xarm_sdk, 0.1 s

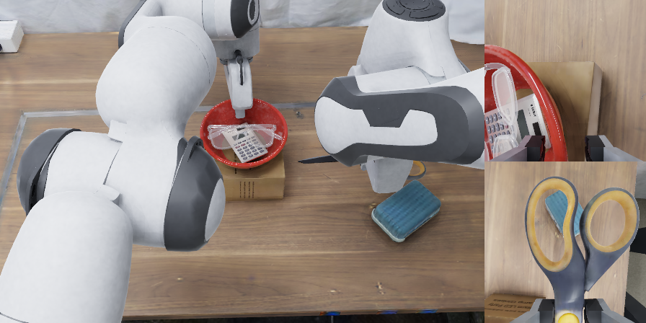R 475 -167 224, 0 0 -100, -100 -7 0, 22. L 669 23 122, -42 -3 -91, 90 6 -42, 31. Camera 11 43 874, 57 -2 -82, -4 -100 0
right.set_servo_cartesian([475.1, -167.1, 224.4, -179.9, 0.2, -85.7])
right.set_gripper_position(243)
left.set_servo_cartesian([668.9, 23.1, 122.4, -155.0, -0.2, 94.0])
left.set_gripper_position(337)

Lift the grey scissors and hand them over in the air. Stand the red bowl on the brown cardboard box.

right.set_servo_cartesian([475.1, -167.1, 224.4, -179.9, 0.2, -85.8])
right.set_gripper_position(134)
left.set_servo_cartesian([669.4, 25.0, 127.6, -154.7, -0.3, 94.8])
left.set_gripper_position(336)
